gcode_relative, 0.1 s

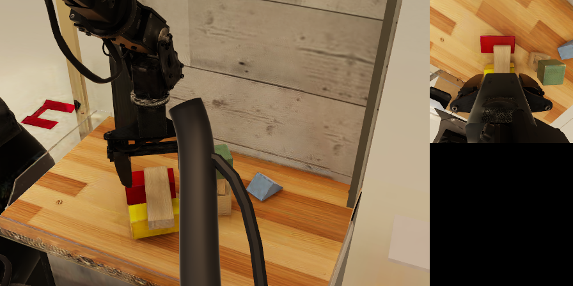R 254 2 79, -2 0 -100, 51 -86 -1, 52. Camera -144 -227 453, 75 30 -59, 37 -93 0

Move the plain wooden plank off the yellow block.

G91 G1 X-0.2 Y0.1 Z-0.8 A0.0 B0.2 C0.0 S51.6
